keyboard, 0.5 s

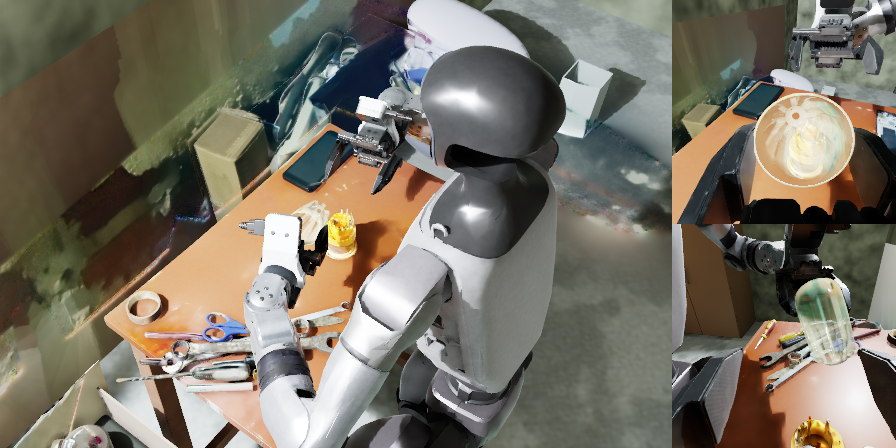R 16 894 865, -41 6 -91, -91 4 42, 72. L -51 902 784, 30 13 95, 95 -2 -30, 52. Camera 1049, -1 75 66, 100 1 0

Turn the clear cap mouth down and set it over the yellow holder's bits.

R> a3 r7 s7 k1 q3 L> d8 r7 s10 i7 l2 x11
